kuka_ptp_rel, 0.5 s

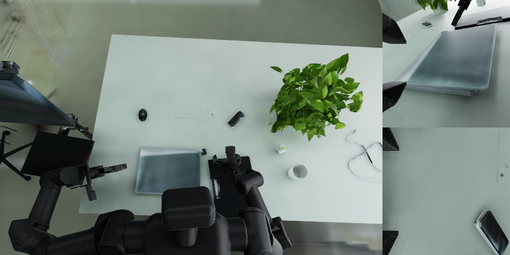R joints 14 -26 8 -124 -48 57 -32, 399 -224 2, 62 4 -78, 7 -100 0, 108. L joints 38 73 23 -97 -81 -57 32, 301 334 125, 30 -78 -55, 2 58 -81, 60. Camera 57 -14 1343, 36 -1 -93, 0 -100 1

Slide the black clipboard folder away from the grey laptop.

R: PTP_REL {A1 11.07, A2 -2.51, A3 -2.66, A4 -6.49, A5 4.35, A6 -3.82, A7 5.33}
L: PTP_REL {A1 1.98, A2 -1.04, A3 3.52, A4 -0.60, A5 -0.70, A6 -1.76, A7 0.27}
L: GRIP(60.4)
